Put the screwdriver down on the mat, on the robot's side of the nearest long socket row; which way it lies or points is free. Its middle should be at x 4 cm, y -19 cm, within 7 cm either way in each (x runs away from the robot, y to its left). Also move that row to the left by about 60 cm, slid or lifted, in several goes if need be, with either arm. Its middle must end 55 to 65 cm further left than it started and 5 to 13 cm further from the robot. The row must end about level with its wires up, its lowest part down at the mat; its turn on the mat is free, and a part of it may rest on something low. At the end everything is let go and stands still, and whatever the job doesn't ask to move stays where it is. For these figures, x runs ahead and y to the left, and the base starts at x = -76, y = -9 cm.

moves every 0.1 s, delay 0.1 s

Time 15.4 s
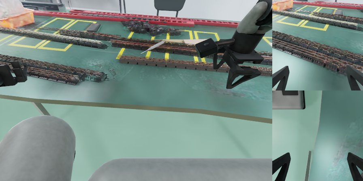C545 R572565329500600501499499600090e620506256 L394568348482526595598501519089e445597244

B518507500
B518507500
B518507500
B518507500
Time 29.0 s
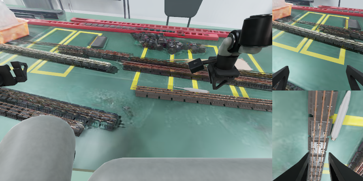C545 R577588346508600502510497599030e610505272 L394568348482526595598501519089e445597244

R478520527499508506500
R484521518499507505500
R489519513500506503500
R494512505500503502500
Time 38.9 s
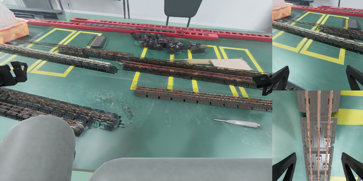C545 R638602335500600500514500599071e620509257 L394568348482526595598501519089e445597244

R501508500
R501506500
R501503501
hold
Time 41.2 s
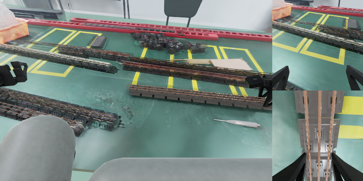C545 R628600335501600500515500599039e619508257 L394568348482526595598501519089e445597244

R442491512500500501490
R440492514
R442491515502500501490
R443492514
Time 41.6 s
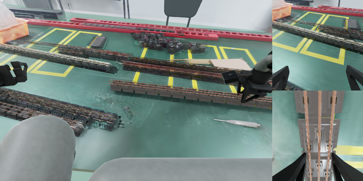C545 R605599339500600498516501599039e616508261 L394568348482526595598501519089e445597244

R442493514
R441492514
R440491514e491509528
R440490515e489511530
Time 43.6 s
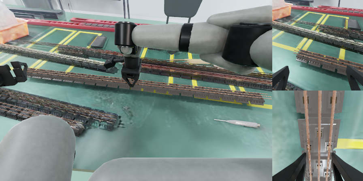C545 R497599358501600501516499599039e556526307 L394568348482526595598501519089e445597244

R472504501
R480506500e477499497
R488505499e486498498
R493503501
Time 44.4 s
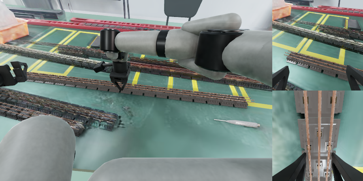C545 R489605359500600499515501599039e545528306 L394568348482526595598501519089e445597244

R498498501
R498497501
R498497502
R498497502
R498497501
R498497501
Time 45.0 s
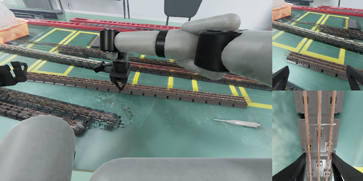C545 R489605359501600500515500599039e545528306 L394568348482526595598501519089e445597244

R499497501
R499498501
hold
R499498499
R499498499
hold
R500499500500501500533
R500499500500501500533
R500499499500501500530
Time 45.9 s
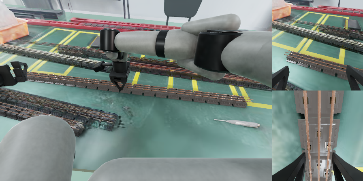C545 R488604359499600501516500599062e545528306 L394568348482526595598501519089e445597244

R502500499500500499509
R502491500
R501481499
R502468496
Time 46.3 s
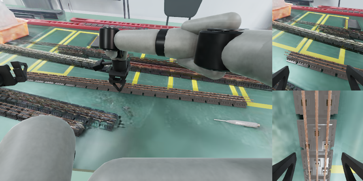C545 R488601360500600502515498599071e546526306 L394568348482526595598501519089e445597244

R504460493
R510457489
R513458484
R515468480e522472494
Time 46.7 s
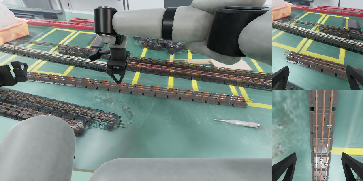C545 R490586355500600502514499599071e550517305 L394568348482526595598501519089e445597244

R517474480e521475493
R515480485
R514486487
R509493493
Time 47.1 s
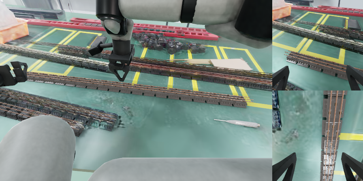C545 R494578347500600501514499599071e556510303 L394568348482526595598501519089e445597244

R504496499
R502498500
R502498500
R501498500
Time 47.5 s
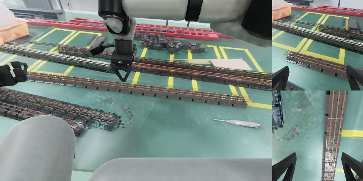C545 R495577347500600501515499599071e558509303 L394568348482526595598501519089e445597244

R501498500
hold
hold
hold
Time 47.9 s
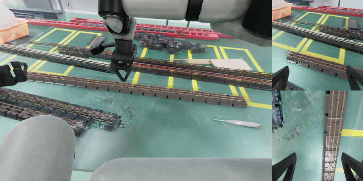C545 R495577347500600501515499599071e558509303 L394568348482526595598501519089e445597244

hold
hold
hold
hold
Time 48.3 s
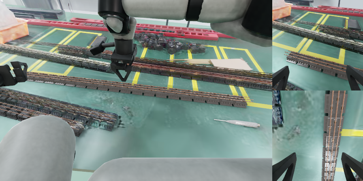C545 R495577347500600501515499599071e558509303 L394568348482526595598501519089e445597244

hold
hold
hold
hold
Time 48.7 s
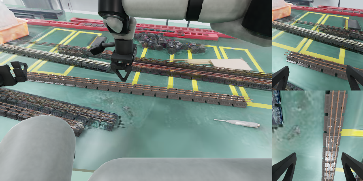C545 R495577347500600501515499599071e558509303 L394568348482526595598501519089e445597244

done
